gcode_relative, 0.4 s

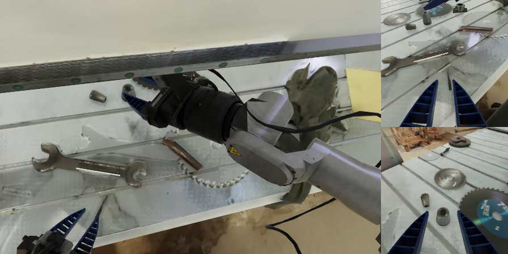R 425 -34 64, 62 62 -47, 71 -71 0, 49. L 177 87 30, 70 -52 -48, -60 -80 0, 25. Camera 120 -1 603, 34 -23 -91, -19 -97 17

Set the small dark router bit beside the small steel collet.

T1 G91 G1 X0.0 Y0.0 Z0.0 A0.0 B0.0 C0.0 S50.3
T2 G91 G1 X2.2 Y-6.0 Z-2.6 A-0.5 B-0.1 C-0.5 S23.6
